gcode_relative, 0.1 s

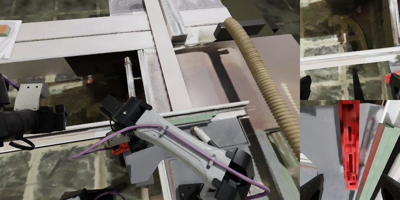R 214 27 127, -1 -1 -100, 96 27 -1, 65. L 261 277 269, 45 2 -90, 1 -100 -1, 89. Camera 94 5 708, 42 -6 -90, -7 -100 3

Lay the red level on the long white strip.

T1 G91 G1 X0.0 Y0.0 Z0.0 A0.0 B0.0 C0.0 S65.8
T2 G91 G1 X0.0 Y0.0 Z0.0 A0.0 B0.0 C-0.1 S89.2
